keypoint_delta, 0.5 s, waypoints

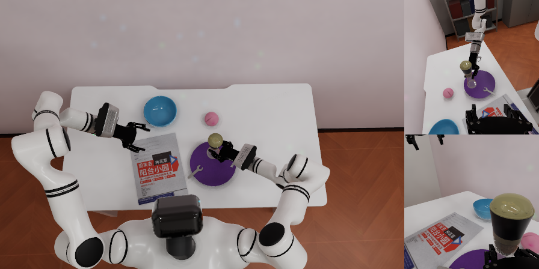R 63 1271 368, -74 47 48, 54 0 84, 36. L -193 1062 336, 68 73 -2, -22 18 -96, 62. Camera 1392, 1 95 32, 100 -1 0

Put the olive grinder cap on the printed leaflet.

R477479492519500530480499470 L537499507464509473494517465
